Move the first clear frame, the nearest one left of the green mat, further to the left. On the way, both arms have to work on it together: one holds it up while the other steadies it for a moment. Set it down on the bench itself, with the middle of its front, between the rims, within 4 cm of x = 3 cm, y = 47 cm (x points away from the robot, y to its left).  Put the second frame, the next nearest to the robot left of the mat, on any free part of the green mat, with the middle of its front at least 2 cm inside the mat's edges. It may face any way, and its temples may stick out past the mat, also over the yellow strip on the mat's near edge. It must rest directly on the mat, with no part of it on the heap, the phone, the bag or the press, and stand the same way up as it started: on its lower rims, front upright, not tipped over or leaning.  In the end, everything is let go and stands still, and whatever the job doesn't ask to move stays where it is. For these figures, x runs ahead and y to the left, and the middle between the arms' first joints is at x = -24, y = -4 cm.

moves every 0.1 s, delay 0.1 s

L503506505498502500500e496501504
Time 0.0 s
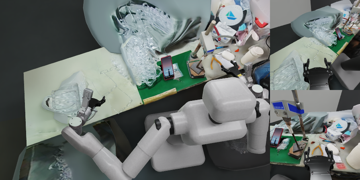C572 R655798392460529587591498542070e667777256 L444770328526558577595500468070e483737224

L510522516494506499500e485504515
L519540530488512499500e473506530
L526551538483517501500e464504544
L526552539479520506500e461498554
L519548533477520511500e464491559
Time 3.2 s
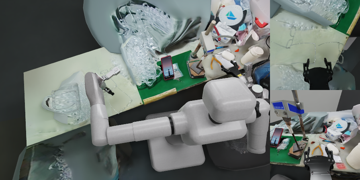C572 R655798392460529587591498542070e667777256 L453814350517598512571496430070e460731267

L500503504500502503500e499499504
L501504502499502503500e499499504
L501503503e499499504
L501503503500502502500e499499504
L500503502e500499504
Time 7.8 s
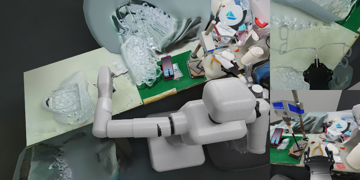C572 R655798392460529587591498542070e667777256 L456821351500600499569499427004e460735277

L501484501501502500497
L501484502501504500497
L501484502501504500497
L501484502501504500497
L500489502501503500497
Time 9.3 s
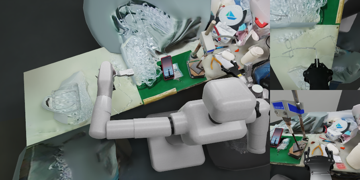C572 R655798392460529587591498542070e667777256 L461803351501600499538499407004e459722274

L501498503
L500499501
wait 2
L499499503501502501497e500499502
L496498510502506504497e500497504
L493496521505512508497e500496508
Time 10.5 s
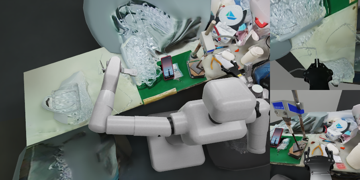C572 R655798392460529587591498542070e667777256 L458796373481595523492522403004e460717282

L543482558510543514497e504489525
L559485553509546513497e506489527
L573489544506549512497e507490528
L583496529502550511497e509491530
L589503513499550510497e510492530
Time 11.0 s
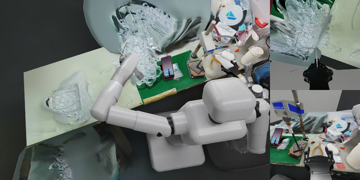C572 R655798392460529587591498542070e667777256 L486788399492585552419525447004e463712294

L589511495496550509497e511493529
L584516479492548509497e513494529
L572520466489545510497e514495529
L560521458487541510497e514496527
L546522452486537510497e514497525
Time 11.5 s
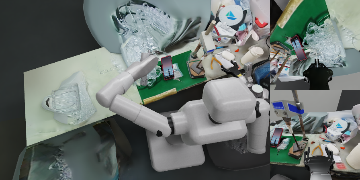C572 R655798392460529587591498542070e667777256 L527795391518591537404507528004e469708308

L533519452486533510497e514498523
L520516454486528511497e514499521
L512513459488523511497e513499518
L506510465490519510497e511500515
L502506472491515508497e509501512
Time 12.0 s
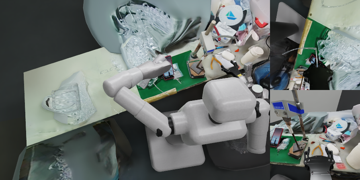C572 R655798392460529587591498542070e667777256 L538803368510599506430503572004e476707319

L501503481494510506497e507501509
L501502490497506504497e504500506
L500501496499503501497e502500503
L500501498
hold
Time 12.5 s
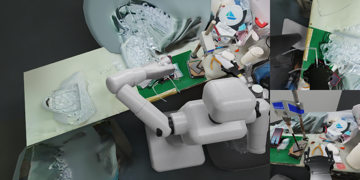C572 R655798392460529587591498542070e667777256 L538804361502600497440504580004e479708322

hold
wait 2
L502505501500503500497
L505510502500506500497
L505508501499504500497e511490509
L505509501499504500497e515485510
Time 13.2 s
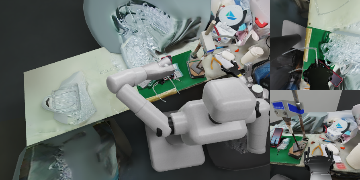C572 R655798392460529587591498542070e667777256 L539807361503600497444504583004e480708323

L502510504500506501497
L504513503500507501497
L506514503500507501497e516493512
L506514501499506500497e517491512
L501513503500505501497
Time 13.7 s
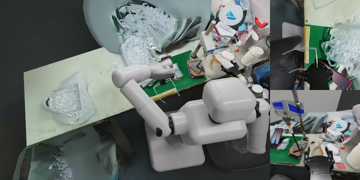C572 R655798392460529587591498542070e667777256 L542813362503600496454504588004e486705328

L500514503500503501497
L502515501500503501497
L503516501500503500497
L502514502500503500497
L500514501
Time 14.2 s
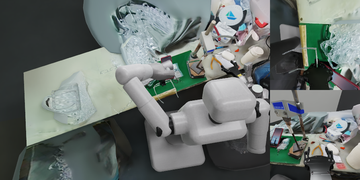C572 R655798392460529587591498542070e667777256 L543819363502600497459503591004e490706332

L500515501
L500510500
L500508500
L500509501
L500508500
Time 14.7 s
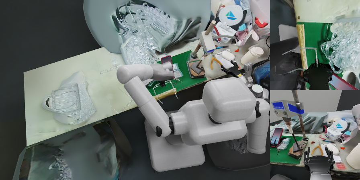C572 R655798392460529587591498542070e667777256 L543824364502600497460503592004e491709333

L500505500
L500503501500500500521e498507500
L500502501500500500521e497506500
L500501500499499500517
hold
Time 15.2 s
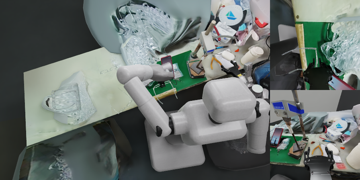C572 R655798392460529587591498542070e667777256 L543826364502600497460503592021e490711334

hold
hold
hold
L500494500
L500488500
L501484501
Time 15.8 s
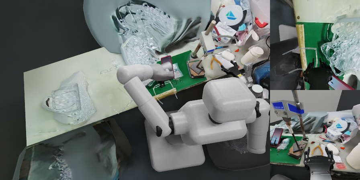C572 R655798392460529587591498542070e667777256 L543825363501600496460504591023e490711334

L500484500
L500484500
L500487500
L500487501
L500485500
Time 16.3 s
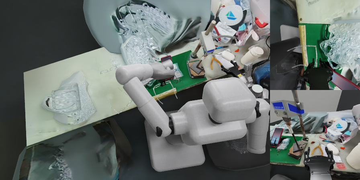C572 R655798392460529587591498542070e667777256 L543818364501600496460504592023e489706332

L500484500
L500484500
L500484500e502484495
L500484501e503483495
L499484501
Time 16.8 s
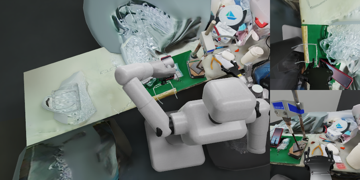C572 R655798392460529587591498542070e667777256 L543811363502600496459504591023e489701329

L500486500
L500492500
L500497500
L499499500
hold
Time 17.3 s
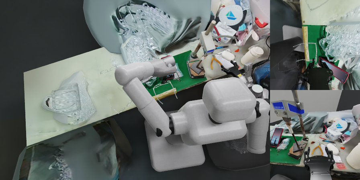C572 R655798392460529587591498542070e667777256 L543807364501600496460504592023e489698328

hold
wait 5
L500500499500499499500e498501498
L501499499501496496500e491503494
L502498500502490493500e483507488
L501497500502485489500e475512481
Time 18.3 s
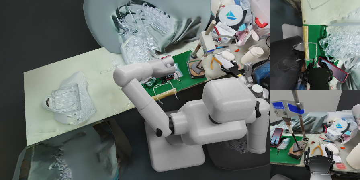C572 R655798392460529587591498542070e667777256 L543806364505600498456504590024e486699326

L499496500502481487500e469516474
L495495501502476486500e466520467
L491493500502473486500e465522460
L484492498502470486500e466524453
L479493496500467487500e470525447
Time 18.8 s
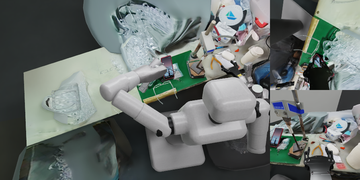C572 R655798392460529587591498542070e667777256 L540803364526596508425515565024e471707310

L474494491498466488500e475527445
L471496486497467490500e481526442
L470498481495468491500e487525443
L472500477493470492500e493523446
L475501474492474493500e498520450
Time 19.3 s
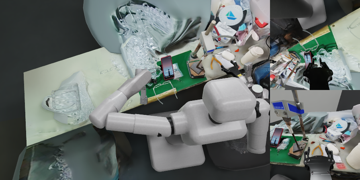C572 R655798392460529587591498542070e667777256 L526801358534592521406532511024e460719283

L480501473492478494500e501517456
L485501475492482495500e503513463
L490502480494487497500e504509473
L494501488497492498500e503506483
L498499495499497499500e501503493
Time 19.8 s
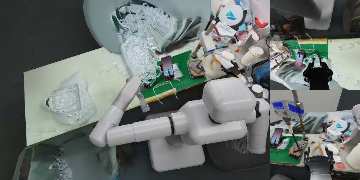C572 R655798392460529587591498542070e667777256 L518801346534592520411539477024e460726265

hold
hold
hold
hold
L500501500499497498500e500500499
L500502501498491495500e501501495
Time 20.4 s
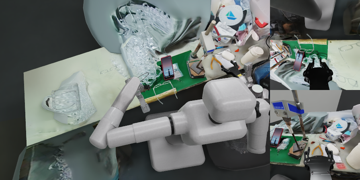C572 R655798392460529587591498542070e667777256 L518801346535591521412539475024e461727262

L498503501496483491500e502502490
L493505501493474488500e504502484
L486507500491467487500e505501480
L478510498489462486500e507499476
L469514493486458486500e509496474
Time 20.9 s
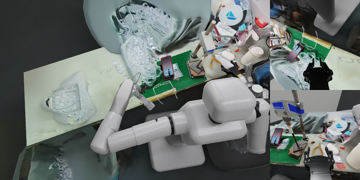C572 R655798392460529587591498542070e667777256 L515803346543586527440549437024e462727256

L459518486483455488500e510492473
L453521478481454490500e512489473
L451522469480454491500e513486474
L451520462480456493500e513483476
L454518458481461495500e513481480
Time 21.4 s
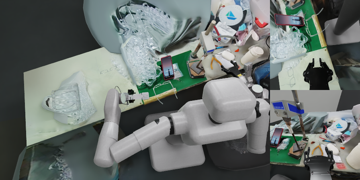C572 R655798392460529587591498542070e667777256 L495811337535588532519527406024e467723243

L461514457482466496500e511482484
L468510460484472497500e510484488
L476506468488479498500e507487492
L485504480493488500500e505492495
L493502492497495501500e502497498
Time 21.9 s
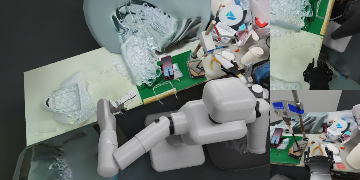C572 R655798392460529587591498542070e667777256 L479816319526594523564501423024e472716236

L498500499
hold
hold
hold
L500506501500500500508
L502511503500501500508
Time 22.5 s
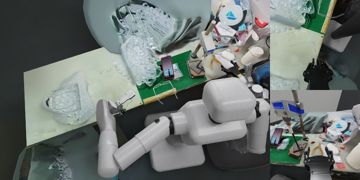C572 R655798392460529587591498542070e667777256 L478817318525594523567501425025e472715236

L503514503500501499506
L503514504
L502513503
L503512503499501500500
L502513503
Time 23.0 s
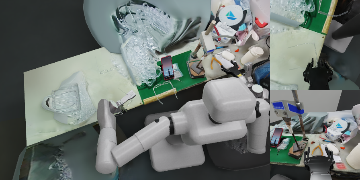C572 R655798392460529587591498542070e667777256 L479823320526594523566500425031e470717240

L501511502
L500507500
L500503500500501500492
L500502500500501500492
L499501500500500500484
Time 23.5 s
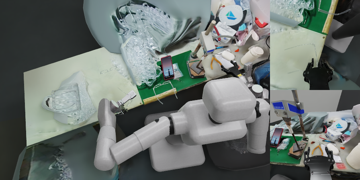C572 R655798392460529587591498542070e667777256 L480826321526594522565500424027e468718242

L499501500500500500484
L499501500500500500487
L500501500500500500490
L500500500500500500493
hold
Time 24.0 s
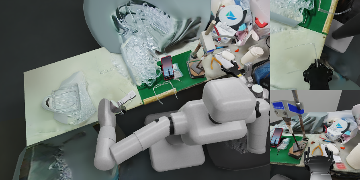C572 R655798392460529587591498542070e667777256 L480826321526594522565500424004e468717242

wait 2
L500494500
L500488500
L499489500e503493497
L499488502e502492498
L500487500500501500497
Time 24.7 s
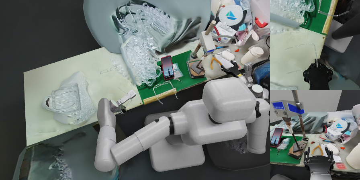C572 R655798392460529587591498542070e667777256 L480823321526594522565500424004e469716241

L500485501
L500485502500502500497
L499484502
L499489502
L498491506501503501497
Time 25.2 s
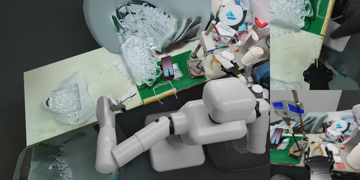C572 R655798392460529587591498542070e667777256 L480816321527594521563499422004e470715240

L498491509500507501497
L496489512501508500497
L496489513501508500497
L496493509501505501497
L497494510501506500497
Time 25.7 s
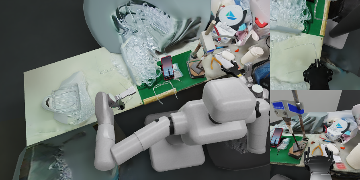C572 R655798392460529587591498542070e667777256 L479812325529594518554499416004e468716243

L496493511500508500497
L495491514501509501497
L496491514501509501497
L497494510500505500497
L497495510501505500497
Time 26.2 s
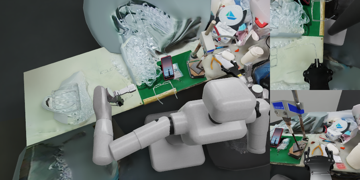C572 R655798392460529587591498542070e667777256 L477808330531594514542499409004e466718247

L497494510501507500497
L498495508501504500497
L499497504
L499499501
Le499496503
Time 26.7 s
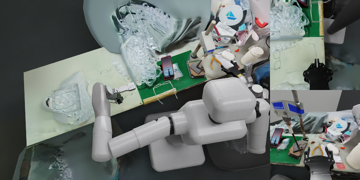C572 R655798392460529587591498542070e667777256 L477807332532594512536500407004e464719250

Le499496503
hold
hold
hold
hold
R495499498500498500500
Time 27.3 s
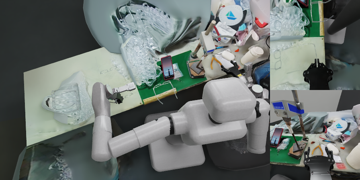C572 R655798392460529587591498542070e667777256 L477807333532594513536500407004e464718251

R489498496500496500500
R477496492500491501500
R468494489500488501500
R477496493500491500500
R477496492500491500500
